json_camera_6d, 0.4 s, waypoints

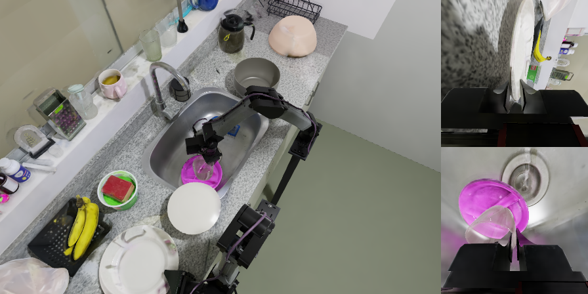R -41 71 1281, -10 31 95, 88 -42 23, 6. L -174 433 948, -92 5 38, -33 -61 -72, 21. Camera 1223, 0 -51 -86
{"right": {"position": [-0.041, 0.071, 1.281], "rotation": [-0.473, -0.852, 0.224, 0.875, -0.424, 0.232], "gripper": 0.006}, "left": {"position": [-0.174, 0.433, 0.948], "rotation": [-0.196, 0.795, -0.575, -0.333, -0.605, -0.723], "gripper": 0.021}}

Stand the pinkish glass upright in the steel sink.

{"right": {"position": [-0.058, -0.003, 1.254], "rotation": [-0.272, -0.916, 0.295, 0.948, -0.204, 0.243], "gripper": 0.000}, "left": {"position": [-0.173, 0.436, 0.957], "rotation": [-0.190, 0.806, -0.560, -0.367, -0.588, -0.721], "gripper": 0.020}}
